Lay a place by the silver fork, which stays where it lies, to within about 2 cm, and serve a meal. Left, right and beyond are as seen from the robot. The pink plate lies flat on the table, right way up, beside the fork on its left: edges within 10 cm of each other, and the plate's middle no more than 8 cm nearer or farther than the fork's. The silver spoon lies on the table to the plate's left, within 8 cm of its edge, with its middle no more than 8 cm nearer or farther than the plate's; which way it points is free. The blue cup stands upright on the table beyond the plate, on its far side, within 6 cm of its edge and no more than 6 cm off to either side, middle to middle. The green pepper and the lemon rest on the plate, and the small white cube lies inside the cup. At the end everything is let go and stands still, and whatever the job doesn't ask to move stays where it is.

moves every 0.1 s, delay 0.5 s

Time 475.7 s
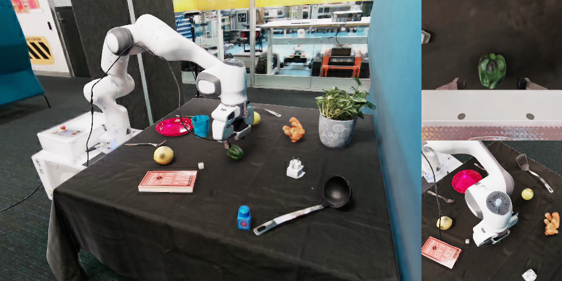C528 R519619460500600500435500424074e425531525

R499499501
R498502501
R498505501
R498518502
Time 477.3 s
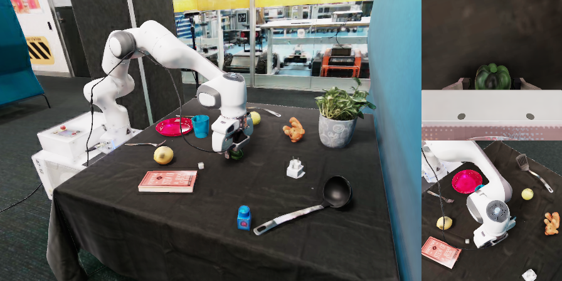C528 R517631460498600502434500425053e427534523

R501500499
R500496500
R500485500
R500473500
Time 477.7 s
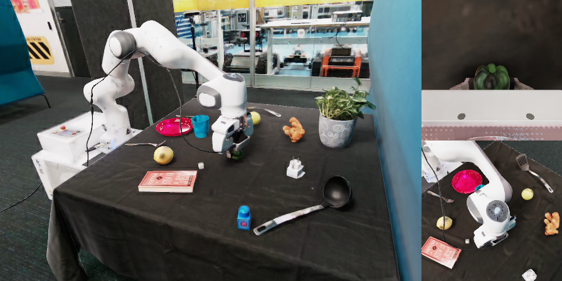C528 R518631460499600501434500425044e427534523

R499469500
R498467501
R497474502
R496481503
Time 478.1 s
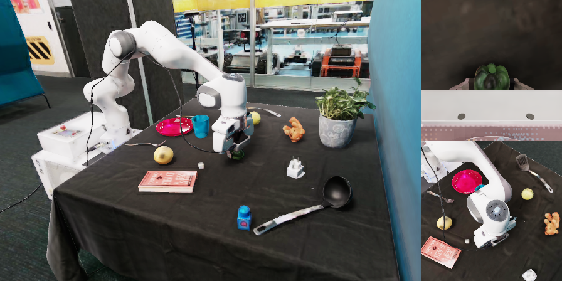C528 R518631460500600500434500425044e427534523

R496488502
R496491502
R496491502
R496491502
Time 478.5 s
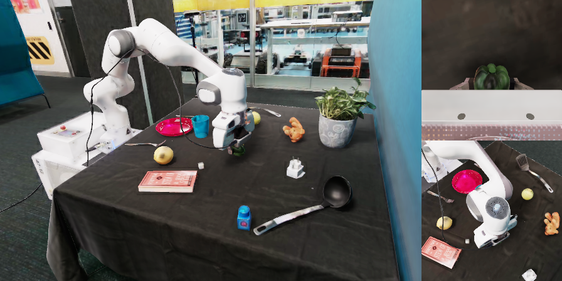C528 R519625459501600499434500425044e426533524

R497491502
R498492501
R499495500
hold
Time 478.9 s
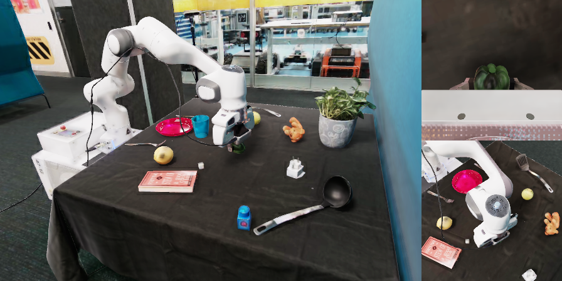C528 R519624460501600500434500425044e426532524

hold
R501502500
R501502500
R501502500
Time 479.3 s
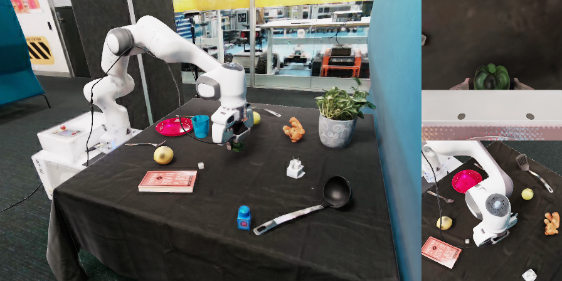C528 R518622460500600500434500425044e425531525

R501502500
R500502499
R500502499
R500502499
R500502499
R498498502500501500490
R496493505
R488479516500505500490
R479465526500508500490
R465451544500512500490
R452442557500514500490
R441447569500516500490
R434456575500517500490
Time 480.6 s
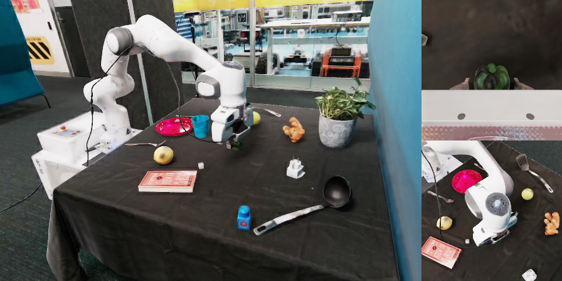C528 R518621460500600501434500425044e424529526

R430473577499518500490
R429486577499519500490
R431495575498519499490
R433499573498518498490
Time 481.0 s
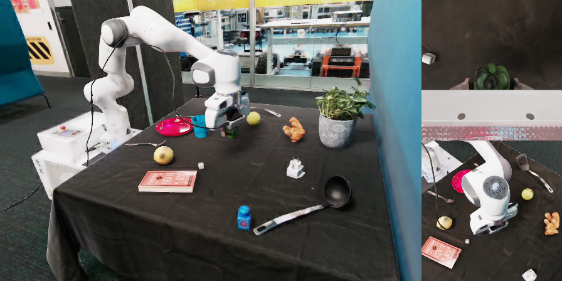C528 R513610469499600501426500432044e417522532

R435499572497518497490
R436498572497518497490
R437502572497518497490
R437506572497519496490
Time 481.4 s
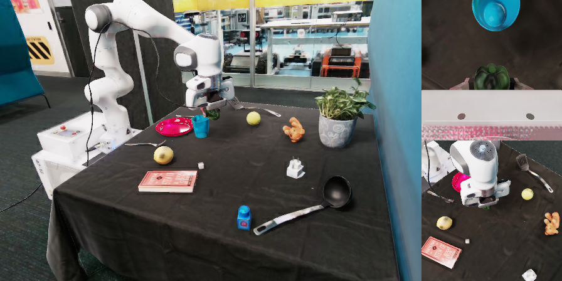C528 R496601490497600502415499447044e399510545

R439520571497519496490
R440532569497518495490
R446542559497516495490
R452546550497514495490
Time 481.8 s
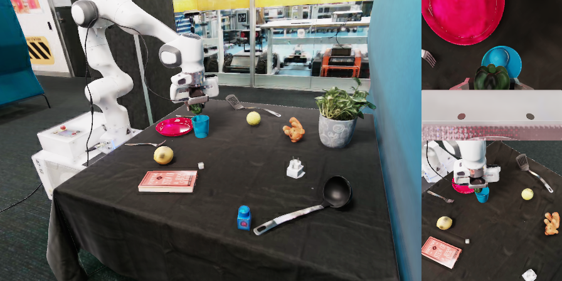C528 R479602510496600503407497463044e381506557

R464544534497511496490
R475541523497508496490
R486533512498505496490
R494526506498504496490
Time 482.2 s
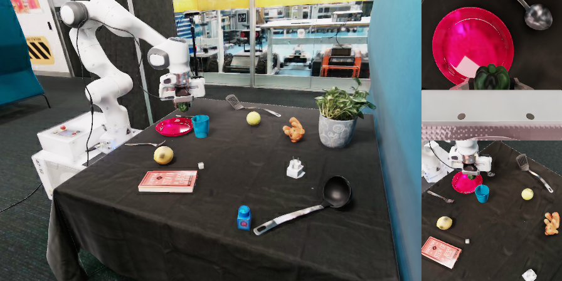C528 R463609531496600503402496480044e364507567

R499520503499503497490
R502517502
R503512502
R504508502
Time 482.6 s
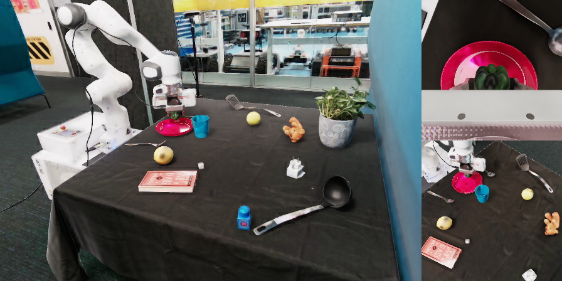C528 R453623542497600501401497490044e358508571

R503505502499501499522
R504503502499501499522
R504502502499501498518
R504502502
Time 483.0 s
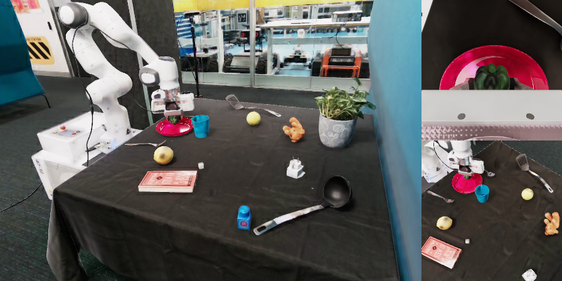C528 R451628542499600501400499491044e360508570

R503502501
R501502500
R499502499
R499501499
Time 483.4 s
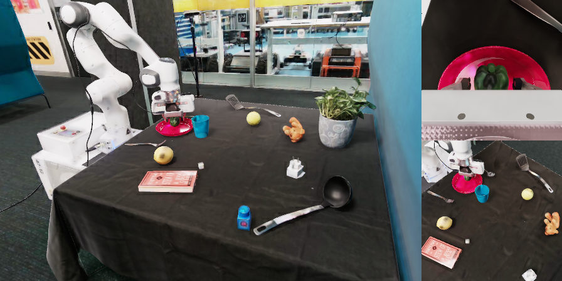C528 R451629543499600500400499491064e362507570

R499501498
R499500498
hold
hold
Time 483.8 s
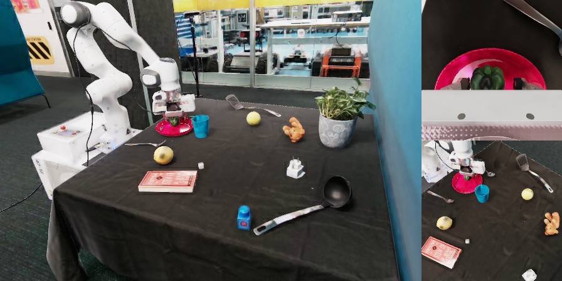C528 R452629543500600500400500492064e362507570

hold
hold
hold
R499494500
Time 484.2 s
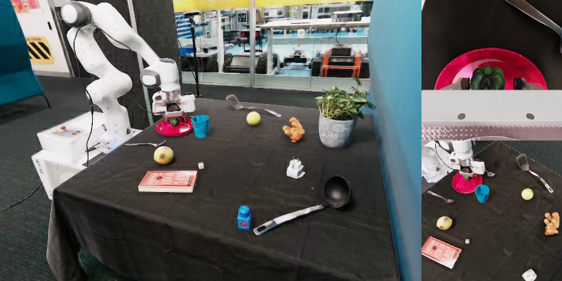C528 R452630543500600500400500492064e362507570

R499489500
R499473500
R499458500
R499446497500498500500
R498440493500496499500
R496452480499488499500
R494465468499480499500
R493480449499469500516
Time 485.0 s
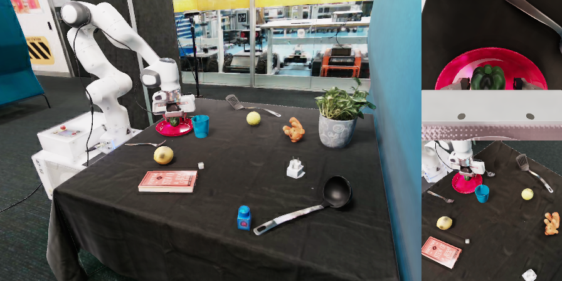C528 R452629543499600500400499493064e361508570

R493489437500460501516
R495492427500454502508
R498495422500451502500
R502498419500450502500
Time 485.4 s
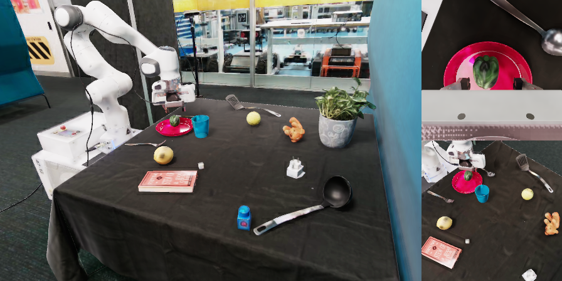C528 R453616541500600501401500487064e353510573

R505501417499449503500
R505502416499449503500
R505503416498449504500
R506502416498448504500
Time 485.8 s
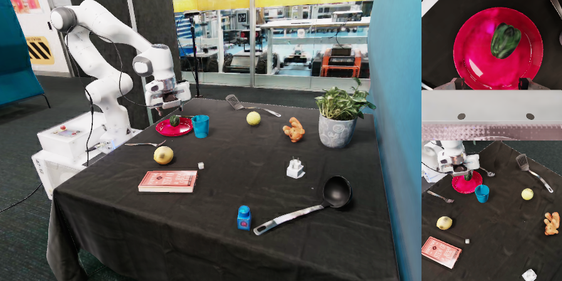C528 R451612525502600500413502450080e352510570

R506502417498448503500
R507503418498449503500
R506504419498450503500
R507508429498456503500
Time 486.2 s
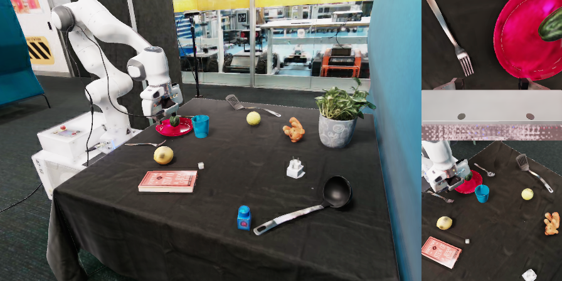C528 R450611502503600501449503414080e361507561

R507512439499462503500
R508511456499473503500
R507507469499481503500
R506503482499489502500
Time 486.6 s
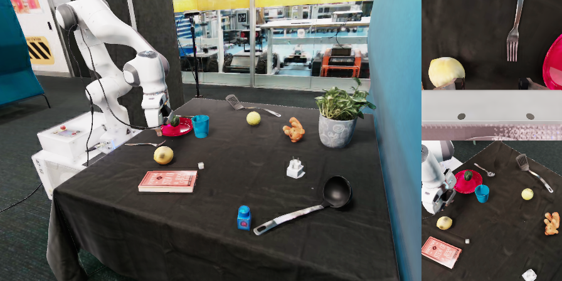C528 R449612479503600501500501400080e372506551

R505499490500494501500
R503497494
R502496495
R501496496
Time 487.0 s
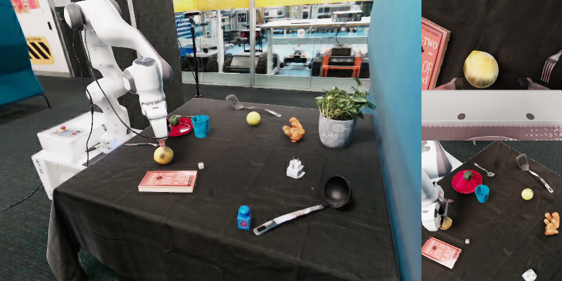C528 R450615461501600500537500407080e384507544

R501496496
R501497497
R501498498
hold
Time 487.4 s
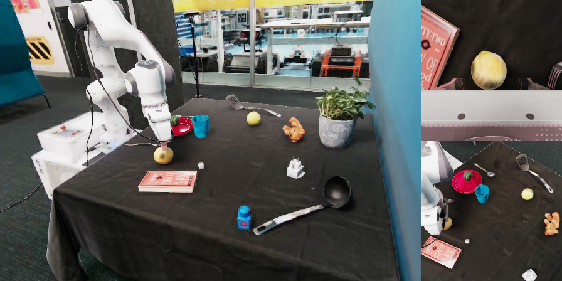C528 R451616460500600500541500409080e388508542

hold
hold
hold
hold
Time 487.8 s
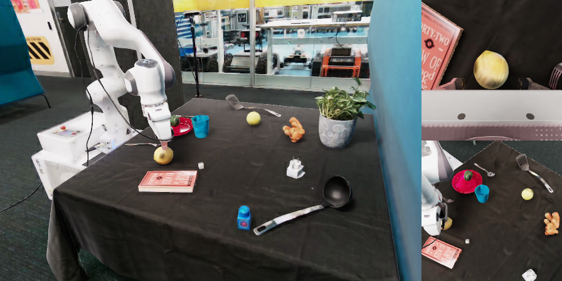C528 R451615459501600499542499409080e388508542

hold
hold
hold
R499504501
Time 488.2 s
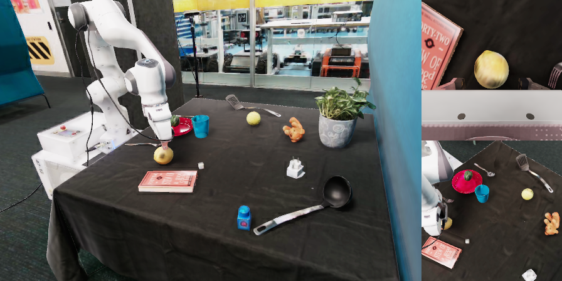C528 R451615459500600500542500409080e388508542

R499508501
R499521500
R499533500
R499537499
R498537499
R498529500
R499521500
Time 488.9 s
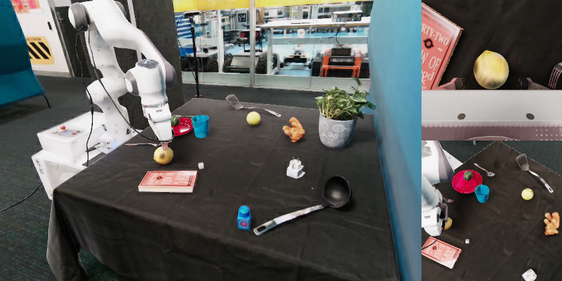C528 R451616459500600501542501409080e390508541

R499512501
R500506502
R500503503498500498460
R500502503498500498460
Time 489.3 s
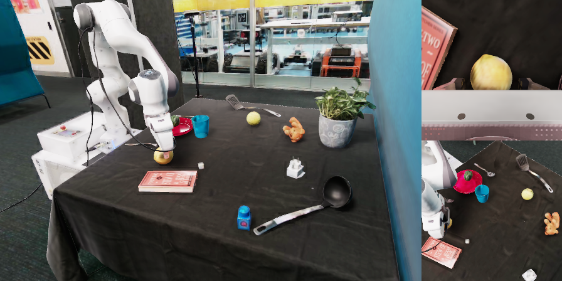C528 R451626458499600502542502409080e395510540

R500502503498500498460
R499502504499500499460
R499501504500500499460
R498501504500500499460
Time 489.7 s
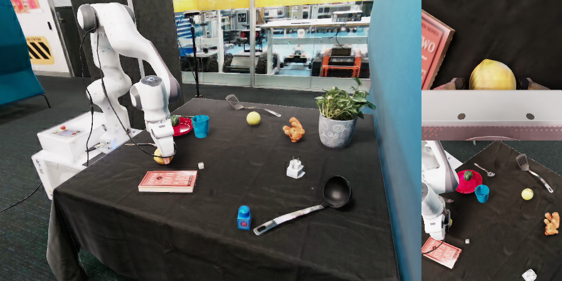C528 R451628458498600502542502409073e398511538

R498497504
R498493504
R498481504
R498470504
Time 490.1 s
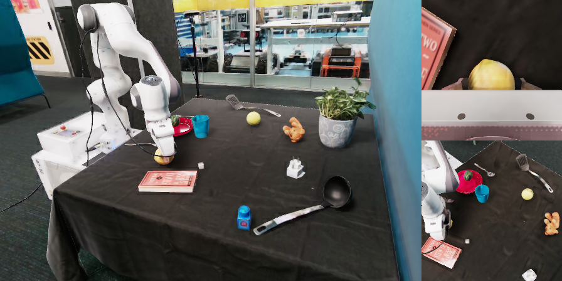C528 R452629458499600500542501409061e398511539

R497466504
R496465504
R495472503
R494480502
R494487501500502502490
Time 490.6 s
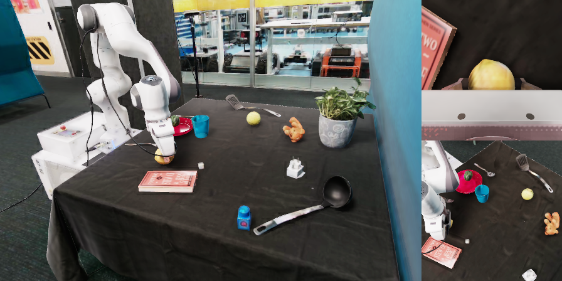C528 R452628458500600500542500409061e398511539

R493491500500502503490
R494492500500502503490
R494492500500501503490
R495491500
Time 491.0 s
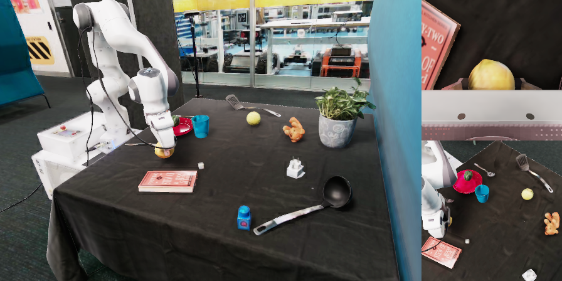C528 R453622459502600500543499410061e393509540

R497491500
R499493500
R500496500
hold
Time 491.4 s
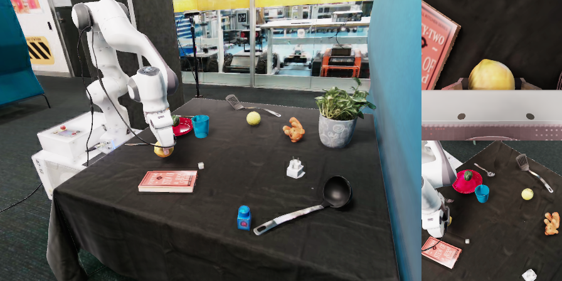C528 R452621459501600500542500409061e392509541

R501502500
R501503500
R501503499
R500503499
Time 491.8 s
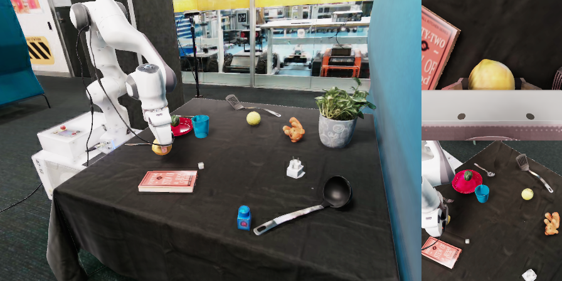C528 R451619459500600500542500409061e390508541

R500503499
R500503499
R500503499
R500503499
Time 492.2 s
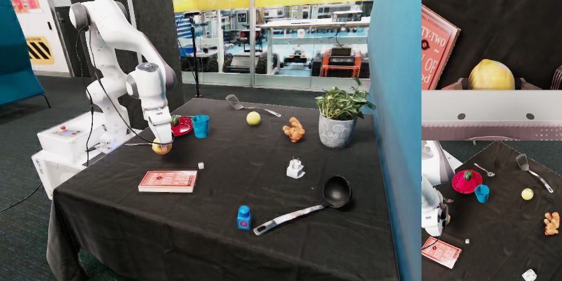C528 R451618459500600500542500409061e390508542

R501499502500502501490
R501495506500505501490
R503491519500512500490
R505488532500519500490
R506487552500529498490
R506488569500537497490
R505489583500543496490
R504490589500545496490
R503491590500547496490
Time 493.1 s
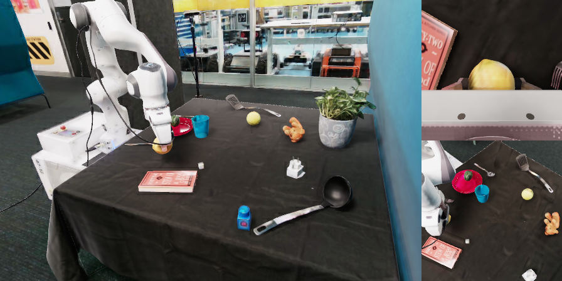C528 R452618461497600500532500405061e388508543

R502492588499547496490
R500493584499547496490
R499493581499547496490
R499495571499542496490
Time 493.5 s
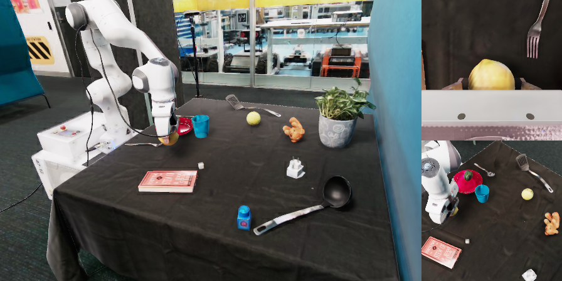C528 R455617477496600500496500400061e382506547

R499497563500537496490
R498508545501527495490
R497519531501520495490
R497525517502512495490
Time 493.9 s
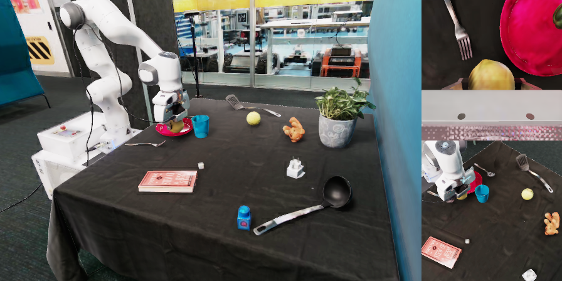C528 R459617506496600500444497417061e372505556

R498526508502507496490
R500523504502503497490
R503519501502502497490
R504513501502502498490
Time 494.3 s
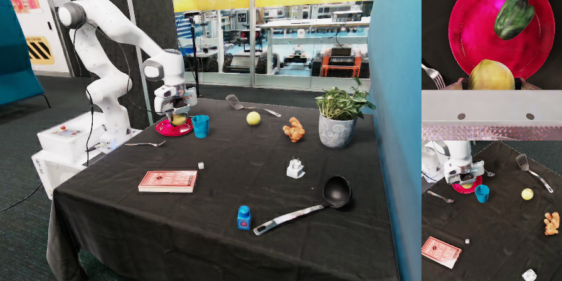C528 R459618522496600498421496439061e367506561

R504508502502502498490
R504505502502502498520
R505502502502501497520
R505502502502501497516
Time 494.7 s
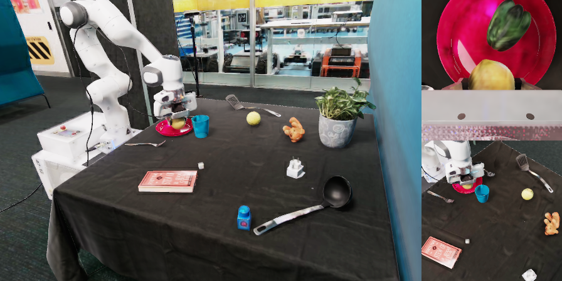C528 R457624523498600499418497442061e369506561

R505502502502501497500
R504502502
R502502502
R501502501
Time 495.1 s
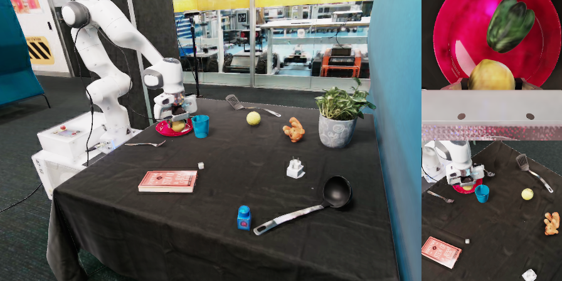C528 R457626523497600499418497443071e371505560

hold
hold
hold
hold
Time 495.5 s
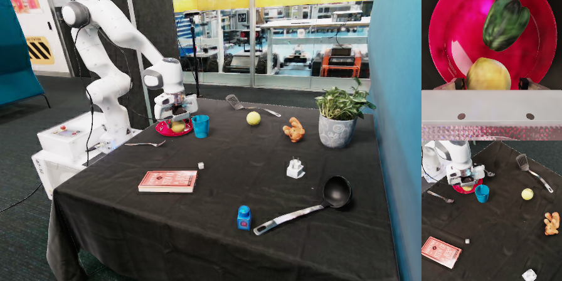C528 R458626523499600500417499445080e371505560

hold
R500494501
R500489501
R500474501
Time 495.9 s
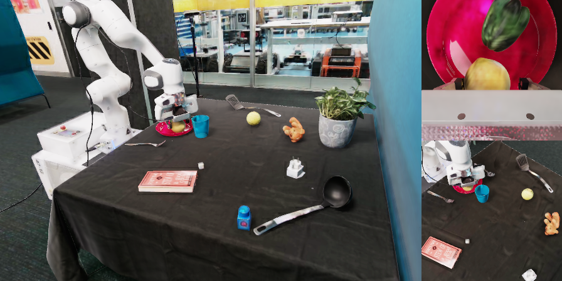C528 R459627524499600501417500444080e372505560

R500459501
R500445498
R499436496
R502443484499502499500
R504453471499504499500
R509470450499506500467
R514484433500508501467
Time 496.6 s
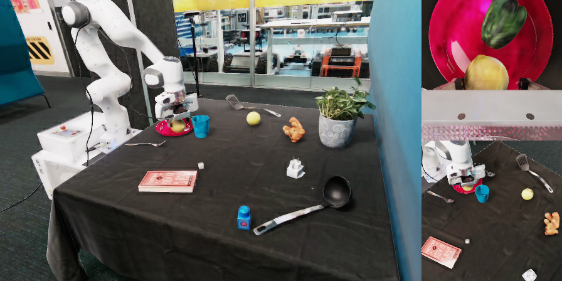C528 R460622523499600501417499444080e369506561

R520493419500509503480
R527500411500509504500
R532506407500509505500
R535509406500509505500
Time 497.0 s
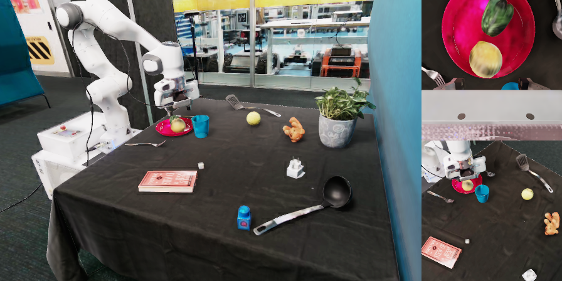C528 R462609519501600500417501445073e364506562

R536519406500510505500
R536526407501510504500
R535536409501510504500
R534542410500509503500
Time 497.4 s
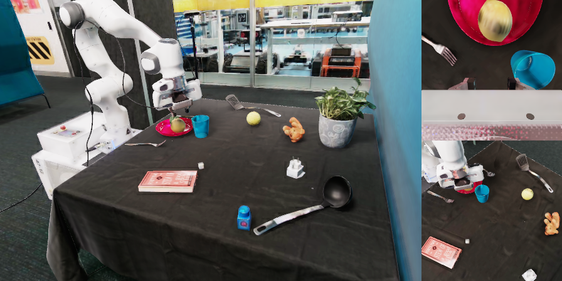C528 R467605499504600500412504452047e373506557

R530538420500508502500
R527531430500507502500
R520517449500505502500
R514505464500503501500
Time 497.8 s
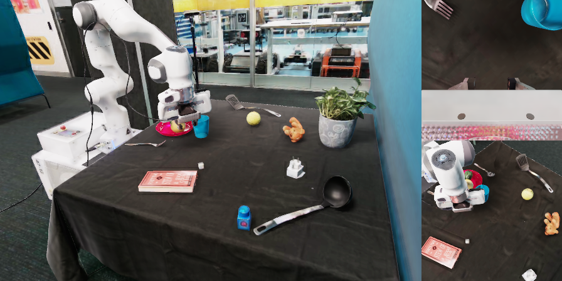C528 R476610474502600500408502461047e392509545

R508496480
R502492489
R499491494
R497492495
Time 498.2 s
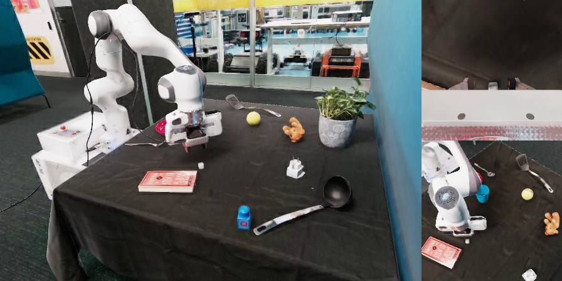C528 R483622453501600500405501469047e410518532

R496493496
R496494496
R496494496
R497496497
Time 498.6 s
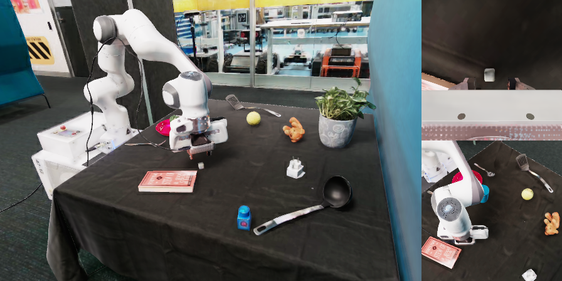C528 R487624447501600499405501470047e415522528

R499498498
hold
hold
hold
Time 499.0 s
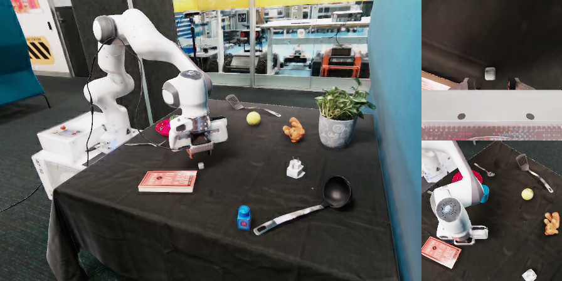C528 R487623447500600500405500470047e415522528

hold
R500503501
R500506501
R500518501
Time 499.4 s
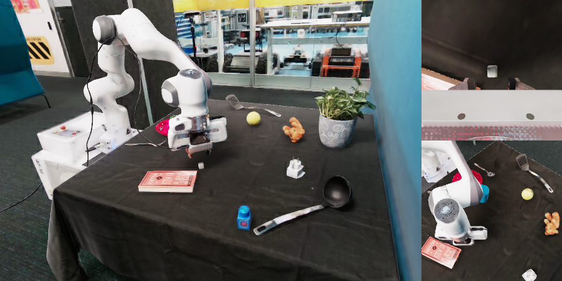C528 R486622446500600501404500471047e415522527

R500530501
R501535501
R501535500
R502529501
R502521501
R502512501498501498460
R502506501498501498460
R501502502499501498469
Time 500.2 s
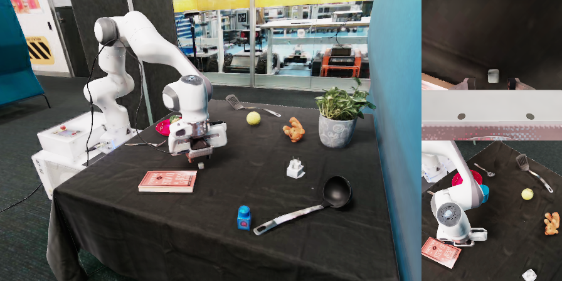C528 R486628446498600502404499470047e416524526

R501502502499501498483
R501502502499501498483
R501502502499501498483
R500497502
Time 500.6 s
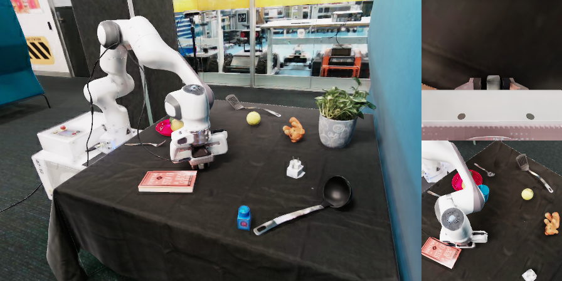C528 R486634446498600501405498470025e419526525

R500493503
R499480503
R499468503
R498464503
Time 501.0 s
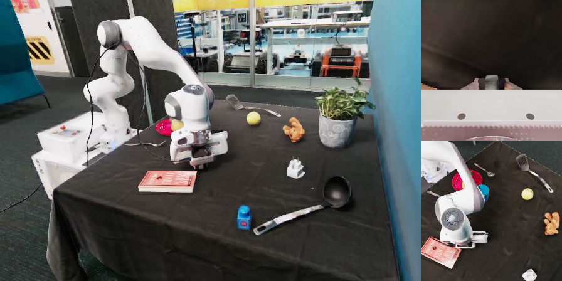C528 R486635445499600501404499471018e419526525

R497465504
R496474504
R495484503
R495491502
